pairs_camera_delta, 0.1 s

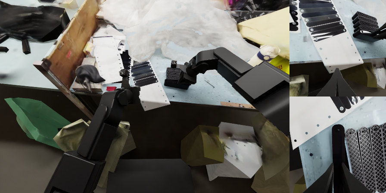R 184 -76 672, -33 41 85, 23 -84 49, 14. L -31 -14 592, 44 -14 88, 89 -6 -46, 0. Base. Camera 594, -1 -51 -86

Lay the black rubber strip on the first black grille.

R: position x=-3 y=+1 z=+0 rotation rx=-0.2 ry=-0.1 rz=-0.4 grip=-5 | L: position x=+0 y=-1 z=-1 rotation rx=+0.2 ry=-0.1 rz=+0.0 | base forward=+0 left=+0 turn_left=+0.0
